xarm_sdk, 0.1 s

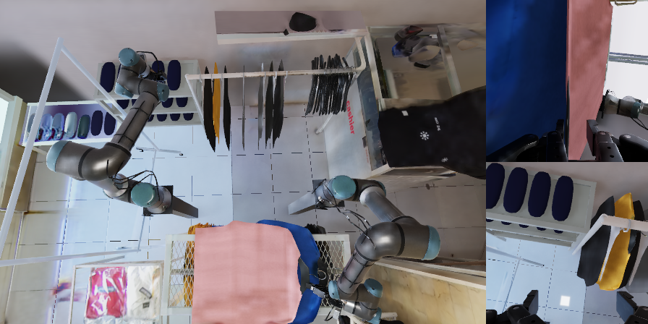R -584 -440 260, -20 6 -98, -14 99 9, 88. L 463 309 64, -37 -85 -38, -1 -41 91, 29. Camera 200 -12 1492, -26 1 -96, 4 100 0
right.set_servo_cartesian([-583.6, -440.3, 260.4, 174.7, -10.9, -171.2])
right.set_gripper_position(850)
left.set_servo_cartesian([462.9, 308.6, 63.6, 112.7, 8.2, -20.4])
left.set_gripper_position(282)

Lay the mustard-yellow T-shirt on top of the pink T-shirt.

right.set_servo_cartesian([-583.4, -440.4, 260.5, 174.7, -10.9, -171.2])
left.set_servo_cartesian([471.6, 329.1, 67.6, 112.7, 8.3, -20.4])
left.set_gripper_position(277)
